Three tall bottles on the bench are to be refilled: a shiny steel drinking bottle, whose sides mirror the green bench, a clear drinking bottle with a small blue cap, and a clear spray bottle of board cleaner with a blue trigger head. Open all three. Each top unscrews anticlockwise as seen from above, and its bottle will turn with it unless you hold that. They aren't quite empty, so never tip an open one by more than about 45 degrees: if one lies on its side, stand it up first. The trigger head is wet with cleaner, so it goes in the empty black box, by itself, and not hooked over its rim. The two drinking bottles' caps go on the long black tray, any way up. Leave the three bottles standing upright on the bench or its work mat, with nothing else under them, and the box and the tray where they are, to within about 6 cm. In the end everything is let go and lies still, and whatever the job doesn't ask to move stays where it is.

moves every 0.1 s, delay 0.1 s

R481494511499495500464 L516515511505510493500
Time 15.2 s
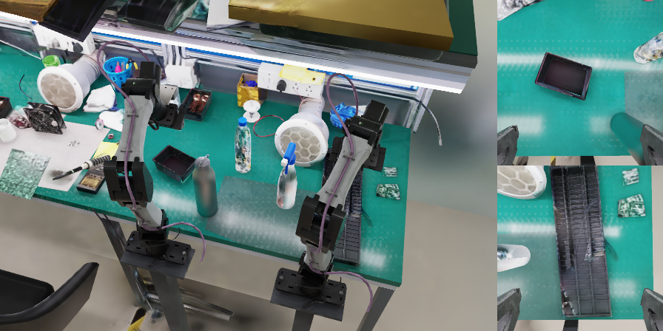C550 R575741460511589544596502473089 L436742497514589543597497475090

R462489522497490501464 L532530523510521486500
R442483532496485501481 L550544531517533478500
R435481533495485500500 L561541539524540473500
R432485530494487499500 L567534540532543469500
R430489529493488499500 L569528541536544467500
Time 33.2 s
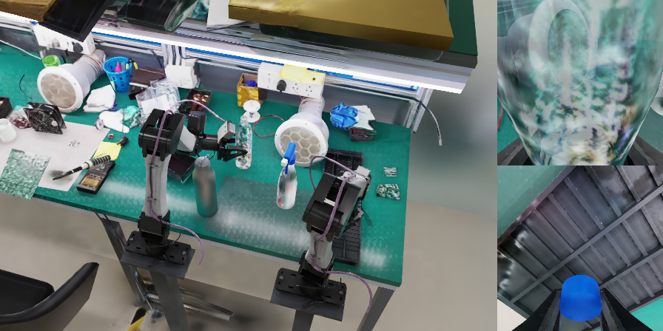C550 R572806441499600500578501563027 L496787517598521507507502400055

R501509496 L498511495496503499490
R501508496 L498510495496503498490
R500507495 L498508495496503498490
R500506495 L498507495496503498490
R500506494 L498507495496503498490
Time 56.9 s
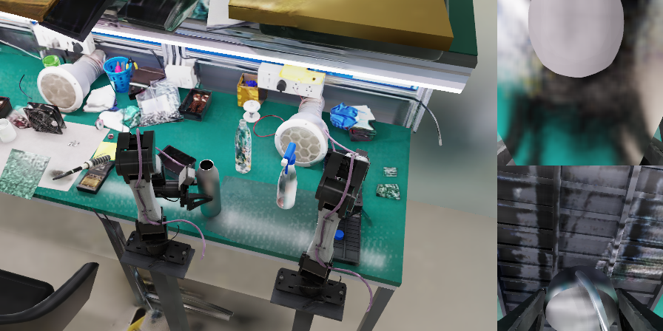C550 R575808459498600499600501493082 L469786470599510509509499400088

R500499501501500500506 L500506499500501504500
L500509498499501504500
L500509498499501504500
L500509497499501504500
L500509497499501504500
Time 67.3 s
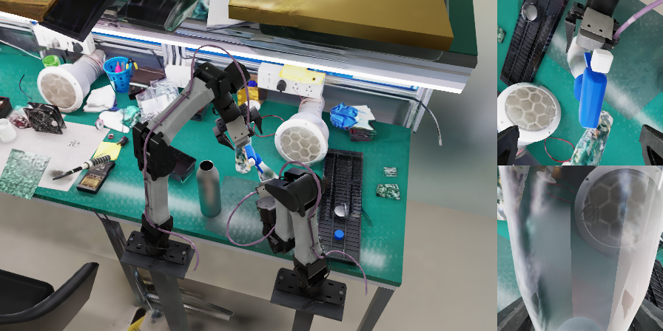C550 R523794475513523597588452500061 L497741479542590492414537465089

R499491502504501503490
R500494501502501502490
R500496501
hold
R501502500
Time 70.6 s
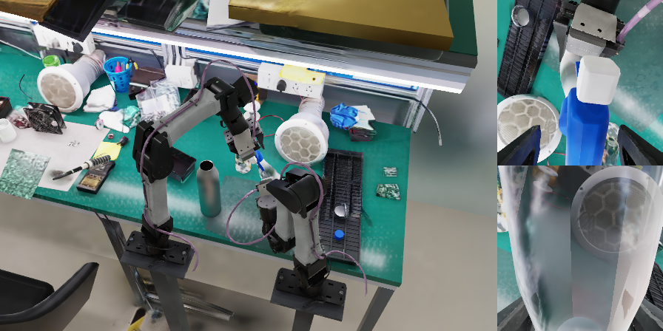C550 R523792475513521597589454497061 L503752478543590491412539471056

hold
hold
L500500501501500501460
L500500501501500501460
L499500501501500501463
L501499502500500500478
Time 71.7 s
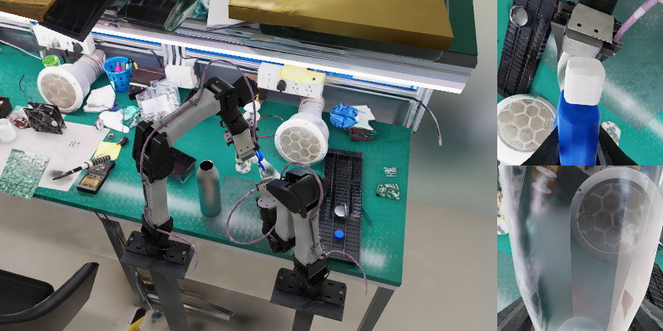C550 R523791476514520597589455497061 L502752478542591491413537468021

L501501501469435507490
L501501502464426508490
L501501502462421508490
L501501502461419508490
L500500503461418509490
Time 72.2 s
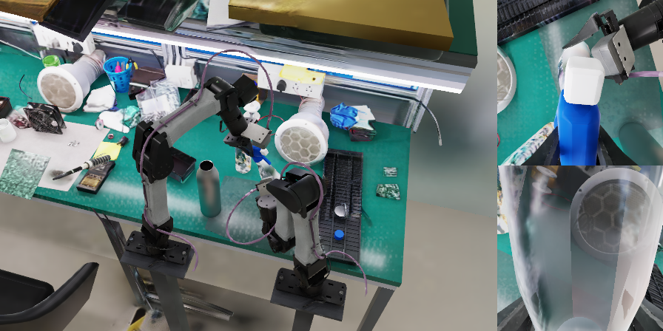C550 R523791476514520597589454497061 L502752477542590490468504406021

L499498503461418509490
L498497503460417509490
L497497503460417509490
L496496502470440507490
L494493502481462505490
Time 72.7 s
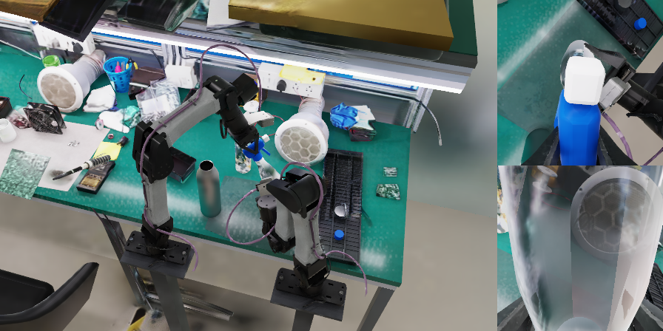C550 R523791475514520597589454497061 L502750477543590491557465425021

L495494501490481503490
L496499501494490502490
L496505501495495502490
L497506502497497502490
L497505502497498502490
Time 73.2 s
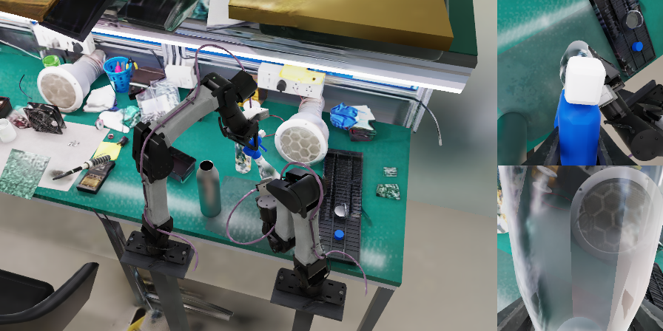C550 R523792475514520597589454497061 L501747477543590491568461438021

L498505502498499501490
L498505502
L500505502
L501505501
L501504500
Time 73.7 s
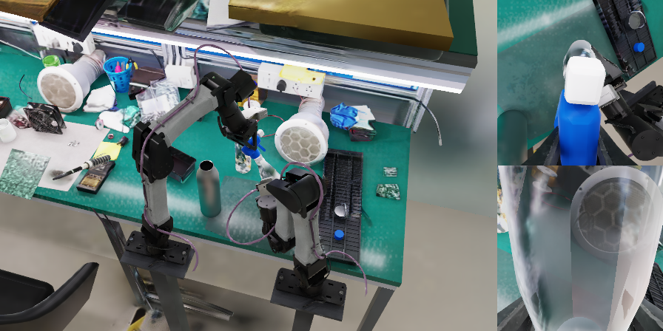C550 R523792475514520597589454497061 L501748477543590491569461440021

L501503499
L500501499
hold
hold
hold
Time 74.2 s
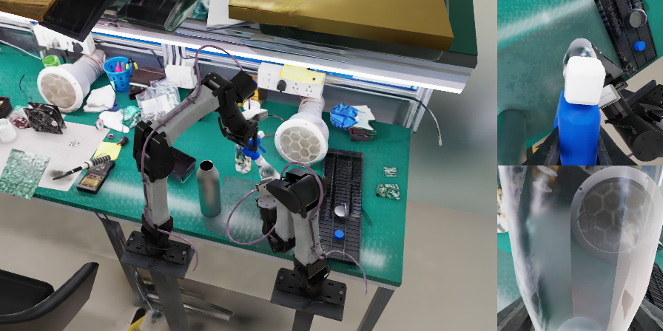C550 R523792475514520597589454497061 L501749477542590490569460440021

L494486502
L487473503
R505500502503507506490 L467479515501485505490
R509501504506515512490 L449494524501470511490
R514501506508522516490 L433517530500456517490
R517498507511526519490 L425525534502448520490
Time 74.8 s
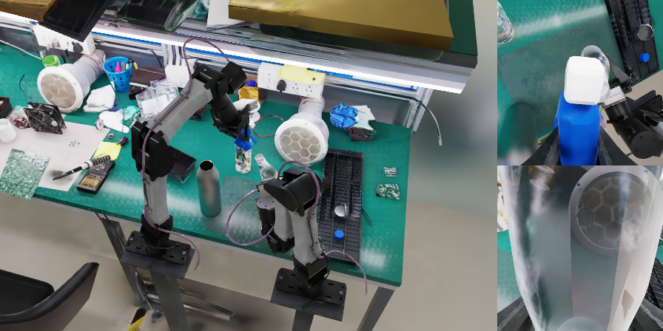C550 R524794476519520596591459491061 L489747485538593497584465458021

R519495506512527520490 L427532540505444520490
R520499503511526518490 L431536547508442520490
R519502501509524516490 L433540550510441520490
R518506500506522513490 L433540551512440520490
R517507499505521511490 L430539548514440520490
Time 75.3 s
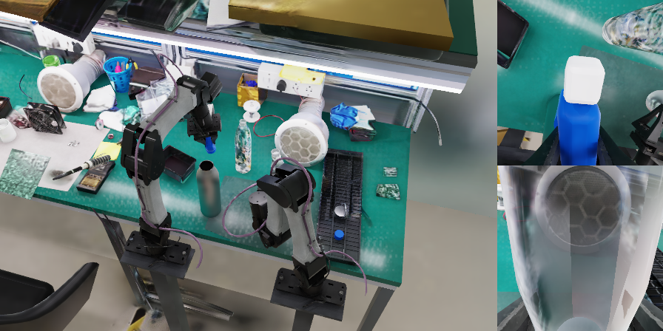C550 R528792479539514591592485463061 L463765497509599512597489523021

R517507498504520509490 L428539546515439521490
R516506497503518507490 L433543539514445520490
R515506496502516505490 L440544532514452519490
R514504496501513502490 L456539522513465515490
R512502496501511501490 L469533516512476511490
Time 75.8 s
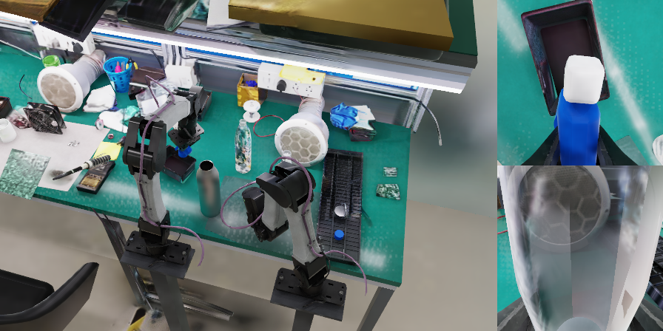C550 R530794479550516585586498449061 L440785508478596516566502575021

R511500496501509499490 L481516513510486508490
R510499496500508498490 L488504511508492507490
R510498497500507497490 L491496509506495506490
R509498497500506497490 L491496505504496506490
R508497498500505497490 L491497503502497506490
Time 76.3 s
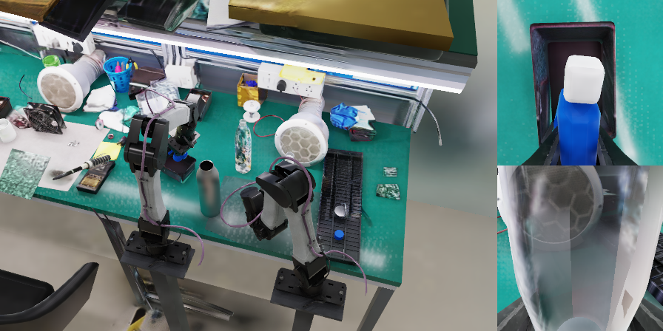C550 R531794479553516583584500446061 L438790511475595521558498582021

R506498498500504497490 L491497501501497506490
R503499499500503498490 L492497501501498505490
L494498500501499504490
L497498500
hold
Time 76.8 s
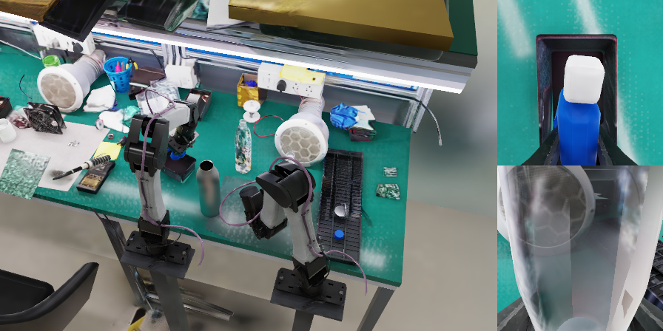C550 R532794478557514581582498443061 L436789512469593522556499583021

hold
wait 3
R500504500 L501510498
R500507500 L500520498
R500510500 L500531498
R500510500 L500537500
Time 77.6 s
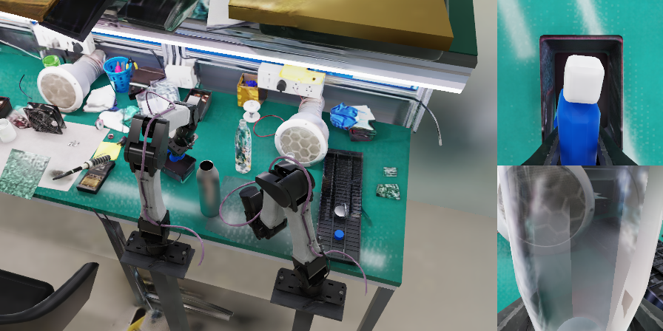C550 R532795478557515581582497443061 L435794510468593520556501583021

R500508500 L502533504
R499505501 L503527506
R499503501 L503518508503500498490
R499502501 L503513507503500498490
L502508505
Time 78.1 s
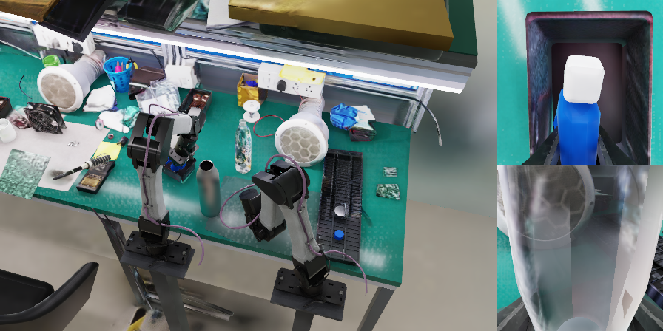C550 R532797478557515581582497443061 L435803510468593520556501583021

L501506502
L501505501
L501504500
L501504499
L501504499
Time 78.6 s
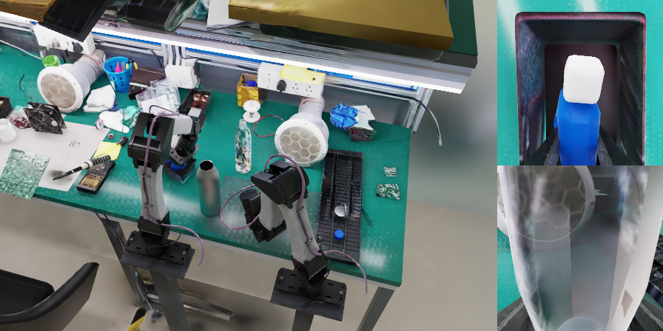C550 R532797478557514581582498443061 L435804511469593521556500583021

L501504499
L501503500
L501502500
hold
hold
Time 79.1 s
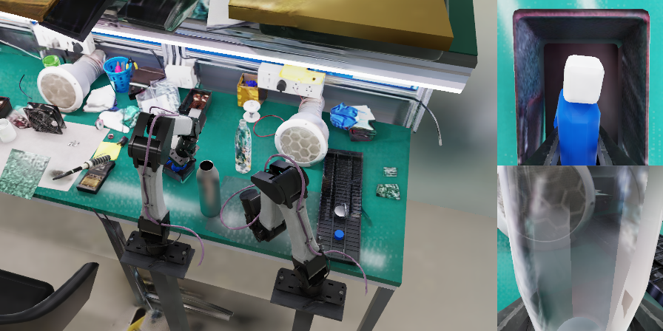C550 R532797478557514581582499443061 L435805511469593522556499583021

hold
R500501500499499500529 L500500499499500500526
R500501500499499500529 L500500499500500500526
R500501500499499500525 L499500499500500500521
R500502499
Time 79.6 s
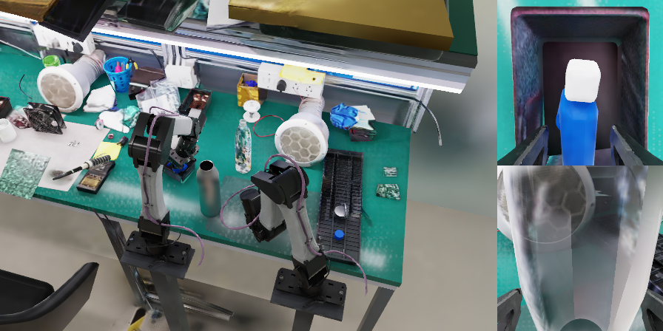C550 R532797478557514581582500443088 L436805511469593521556499583045

R500503499
R500503499497499499500
R490503480497491499500 L500481501
R479503462496483500500 L500463501
R476502450497478501500 L501442503
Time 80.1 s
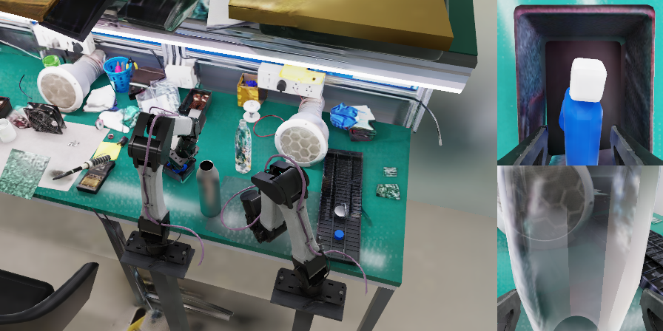C550 R531798473553515584585496447088 L435804510469593519556502583045

R476500451499478504500 L501426505
R487501462499485504500 L500428500
R494502472499489503500 L498439493
R500502484499496501500 L497463488497500501500
R503504490 L497480489496500501500
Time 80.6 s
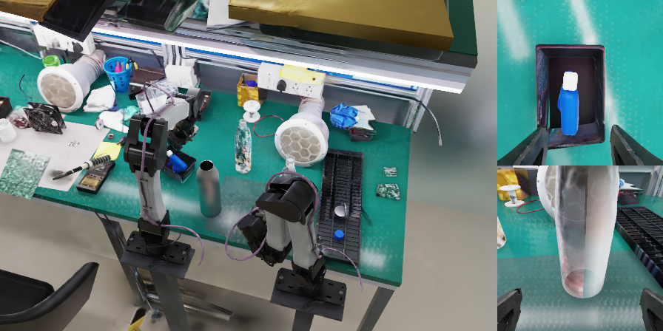C550 R524797459531518593595499469088 L436782513470593523556498583045

R502503495 L497488491
R502501497 L499489496
R501500498 L500488500
R501499498 L501488502
R501499498 L501489502503500500500
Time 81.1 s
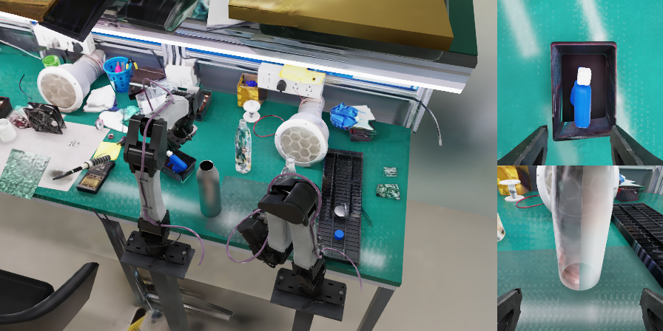C550 R525798458531519593595498469088 L435781511469593519556502583045

L500492501
L500494500
L500497500
hold
hold
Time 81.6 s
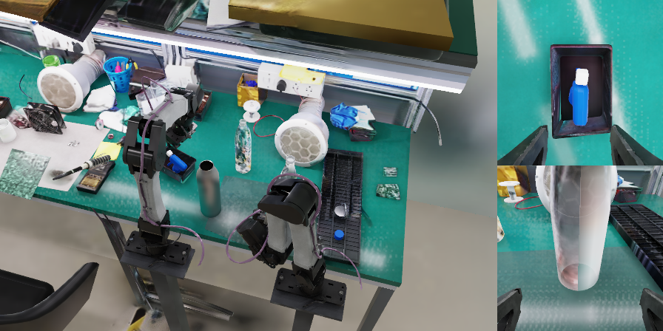C550 R525797458532519593595498468088 L435779511469593520556500583045

hold
hold
hold
hold
hold
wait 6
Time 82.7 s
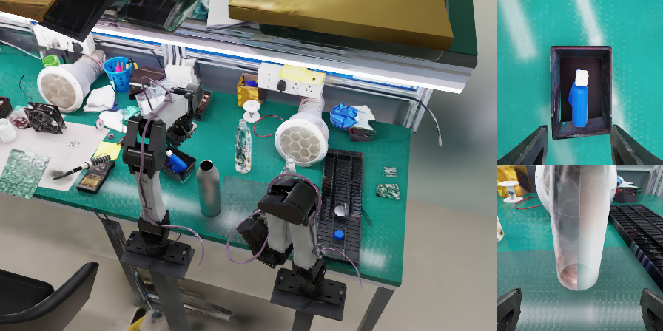C550 R525797458532519593595498468088 L435779511469593521555500583045

done
